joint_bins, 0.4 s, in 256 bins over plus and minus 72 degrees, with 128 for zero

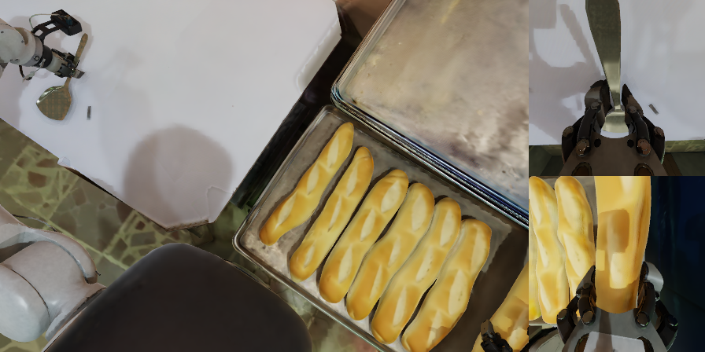R joints -119 -38 140 -120 -25 3 68, 362 -507 98, 64 -3 -77, -5 -100 0, 74. L joints 127 5 -107 -59 -7 -34 -48, 341 695 33, 29 -2 -96, -5 -100 1, 14. Camera 208 -10 890, 20 13 -97, 56 -83 0

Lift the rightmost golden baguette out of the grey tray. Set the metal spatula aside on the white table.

127 128 128 128 128 128 127 145 133 130 128 129 126 128 133 19
